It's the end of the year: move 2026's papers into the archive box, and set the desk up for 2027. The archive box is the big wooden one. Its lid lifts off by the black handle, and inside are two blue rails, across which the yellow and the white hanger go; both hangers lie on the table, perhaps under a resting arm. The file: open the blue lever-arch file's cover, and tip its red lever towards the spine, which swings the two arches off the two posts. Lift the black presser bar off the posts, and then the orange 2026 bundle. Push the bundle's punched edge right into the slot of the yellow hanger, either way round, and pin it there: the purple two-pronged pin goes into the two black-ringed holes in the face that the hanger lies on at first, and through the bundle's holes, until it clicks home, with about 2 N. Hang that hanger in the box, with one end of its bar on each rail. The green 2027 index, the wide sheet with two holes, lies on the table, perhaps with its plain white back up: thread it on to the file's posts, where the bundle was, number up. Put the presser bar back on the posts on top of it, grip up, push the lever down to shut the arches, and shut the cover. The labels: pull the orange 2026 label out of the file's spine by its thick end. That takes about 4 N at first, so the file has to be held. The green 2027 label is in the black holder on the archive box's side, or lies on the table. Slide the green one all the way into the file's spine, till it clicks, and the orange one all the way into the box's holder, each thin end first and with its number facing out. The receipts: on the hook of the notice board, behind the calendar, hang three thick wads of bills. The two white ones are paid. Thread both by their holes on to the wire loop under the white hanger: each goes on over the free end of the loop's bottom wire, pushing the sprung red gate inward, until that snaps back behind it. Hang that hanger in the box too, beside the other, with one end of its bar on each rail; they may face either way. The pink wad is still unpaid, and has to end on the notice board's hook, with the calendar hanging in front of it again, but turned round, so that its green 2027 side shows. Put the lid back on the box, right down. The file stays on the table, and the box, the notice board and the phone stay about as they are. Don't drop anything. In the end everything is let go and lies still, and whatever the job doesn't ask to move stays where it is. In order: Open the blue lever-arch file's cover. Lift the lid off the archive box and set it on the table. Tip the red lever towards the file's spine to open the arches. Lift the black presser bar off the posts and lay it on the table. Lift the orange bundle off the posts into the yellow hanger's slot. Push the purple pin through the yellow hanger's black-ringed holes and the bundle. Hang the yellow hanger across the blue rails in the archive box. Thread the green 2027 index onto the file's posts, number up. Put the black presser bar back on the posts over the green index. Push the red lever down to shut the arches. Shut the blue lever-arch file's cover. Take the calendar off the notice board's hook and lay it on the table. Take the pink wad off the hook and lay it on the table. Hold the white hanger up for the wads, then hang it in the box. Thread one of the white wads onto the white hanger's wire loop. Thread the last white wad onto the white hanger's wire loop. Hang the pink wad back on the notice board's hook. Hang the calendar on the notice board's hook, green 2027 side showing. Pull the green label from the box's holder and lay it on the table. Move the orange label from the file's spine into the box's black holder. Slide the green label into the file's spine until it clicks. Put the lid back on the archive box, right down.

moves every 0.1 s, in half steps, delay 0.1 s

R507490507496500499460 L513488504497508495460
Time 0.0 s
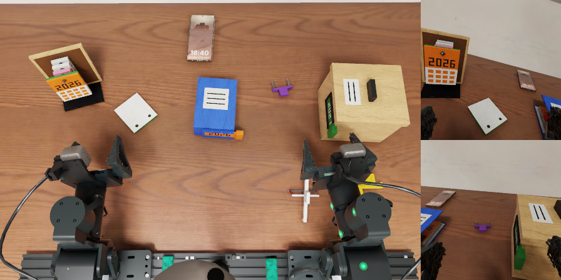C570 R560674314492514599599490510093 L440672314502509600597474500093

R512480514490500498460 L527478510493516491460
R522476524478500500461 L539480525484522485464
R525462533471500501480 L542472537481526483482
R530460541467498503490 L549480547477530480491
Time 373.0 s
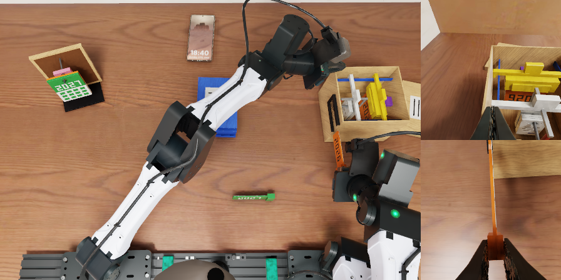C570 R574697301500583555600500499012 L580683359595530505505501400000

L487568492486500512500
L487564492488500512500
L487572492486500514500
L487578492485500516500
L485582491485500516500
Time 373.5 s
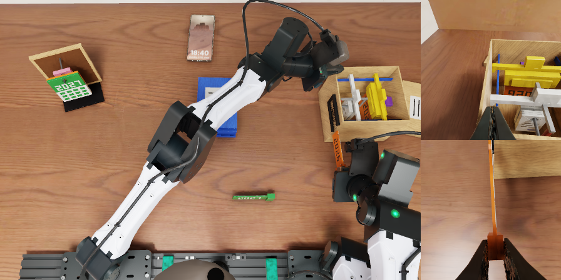C570 R574697301500583555600500500012 L580685359595531504505500400000

L485586491483498515500
L485592491483498517500
L483598491483498517500
L485596491483498517500
L485596491483498517500
L485596491483498517500
L485596491483498517500
L485596491483498517500
L485596491483498517500
L485596491483498517500
L485596491483498517500
R499500506498502500490 L485596491483498517500
R500500512 L485596491483498517500
R503498517498506498490 L485596491483498517500
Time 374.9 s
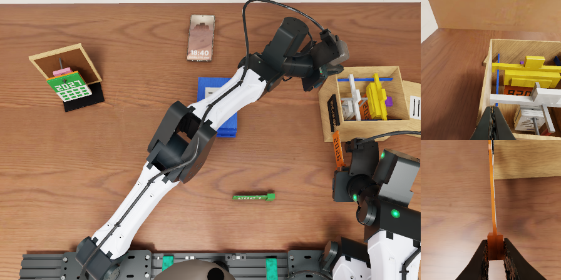C570 R574697302500583556600500500012 L580685359595531504505499400000

R502502512496506497490 L485596491483498517500
R503502507496506497490 L485596491483498517500
R504502503498506498490 L485596491483498517500
R504502503 L485596491483498517500
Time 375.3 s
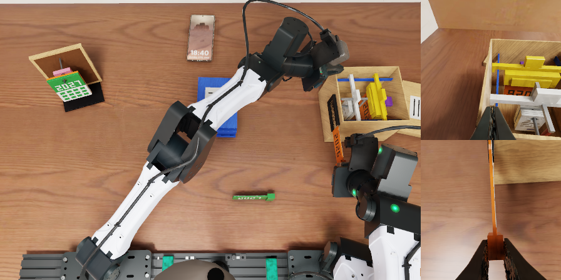C570 R574696304501583556600500499012 L580685359595531504505499400000

R504504503 L485596491483498517500
R502504500 L485596491483498517500
R502504498 L485596491483498517500
R500504498 L485596491483498517500
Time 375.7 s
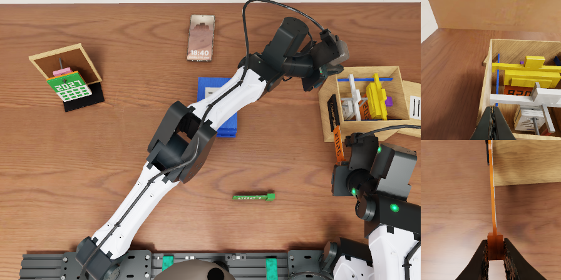C570 R574696304501583556600500498012 L580685359595531504505499400000

R500504498 L485596491483498517500
L485596491483498517500
L485596491483498517500
L485596491483498517500
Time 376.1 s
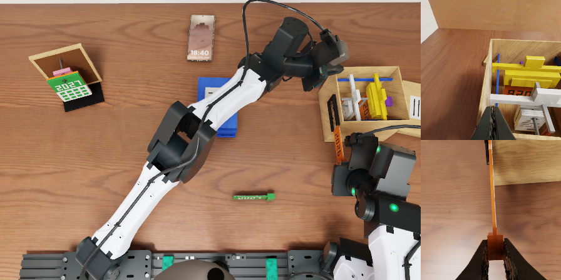C570 R574696304502583556600499498012 L580685359595531504505499400000

L485596491483498517500
L485596491483498517500
L485596491483498517500
L485596491483498517500
L485596491483498517500
R500504498 L485596491483498517500
L485596491483498517500
R500504498 L485596491483498517500
L485596491483498517500
L485596491483498517500
L485596491483498517500
L485596491483498517500
R500504498 L485596491483498517500
L485596491483498517500
L485596491483498517500
L485596491483498517500
R500502500498498500509 L485596491483498517500
R500502502 L485596491483498517500
R499500504 L485596491483498517500
R501496508 L485596491483498517500
R500496510 L485596491483498517500
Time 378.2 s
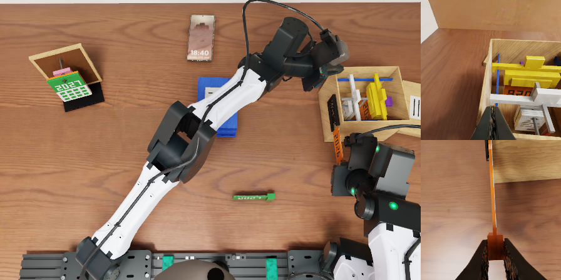C570 R574697304502584554600500498012 L580685359595531504505499400000

R500494510 L485596491483498517500
R500500500500500500500 L485596491483498517500
R500500500 L485596491483498517500
L485596491483498517500
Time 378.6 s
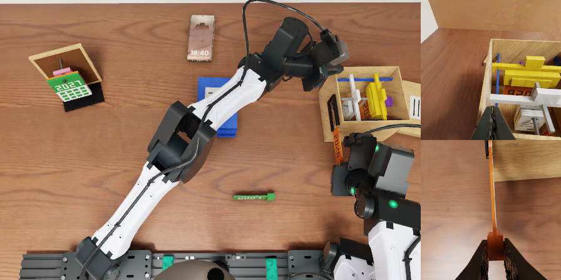C570 R574698304501585553600500498012 L580685359595531504505499400000

L485596491483498517500
R498500488500498502500 L485596491483498517500
R495500479 L485596491483498517500
R493500479 L485596491483498517500
R495492483 L485596491483498517500
R495490483 L485596491483498517500
R494490485504496501500 L485596491483498517500
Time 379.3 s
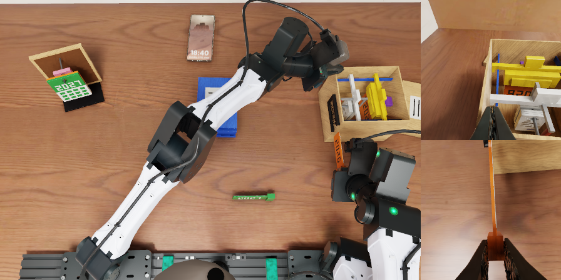C570 R574698300502585552600499497012 L580685359595531504505499400000

R494490499506496501500 L485596491483498517500
R494492509506494503500 L485596491483498517500
R496496513503496505500 L485596491483498517500
R497496516503496505500 L485596491483498517500
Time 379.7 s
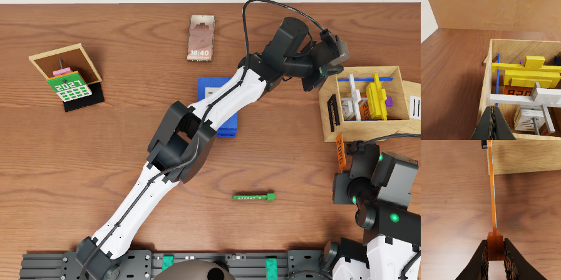C570 R575697300504584554600498497012 L580685359595531504505499400000

R494496509501496504500 L485596491483498517500
R493494507502496502500 L486596489483498517500
R493492505504496503500 L485596491483498517500
R495492505504496503500 L485596491483498517500
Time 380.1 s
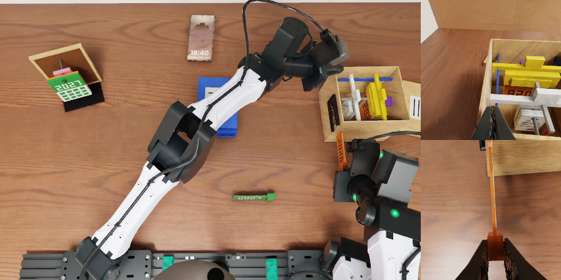C570 R575697301503584554600498497012 L580685359595531504505499400000

R495492505 L485596491483498517500
R493492505504496503500 L485596491483498517500
R493492505 L483596491483498517500
R495492505 L485596491483498517500
R497492504 L485596491483498517500
R499492504 L485596491483498517500
